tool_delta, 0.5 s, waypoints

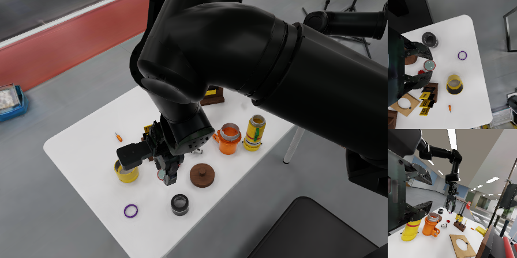R 196 559 645, -64 0 -77, -27 94 23, 57. L -95 722 417, -18 98 9, -48 -17 86, 40. Camera 789, 0 77 63, 100 0 0

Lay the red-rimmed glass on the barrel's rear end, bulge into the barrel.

R499500500500500500499 L384522427452456485460
